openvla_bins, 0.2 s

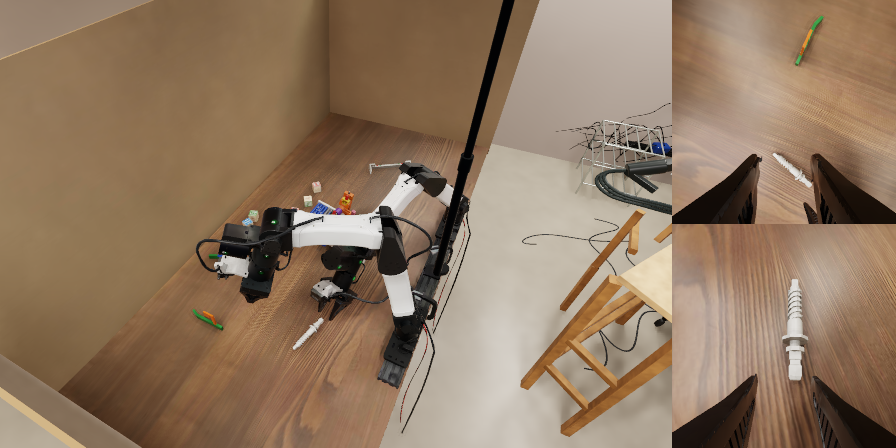R -28 259 1134, -42 89 17, -76 -45 47, 40. L -205 167 957, -34 65 68, 4 -72 70, 36. Camera 1046, 0 -70 -72

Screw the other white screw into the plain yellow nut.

129 129 127 128 127 127 114 128 128 128 128 128 128 104
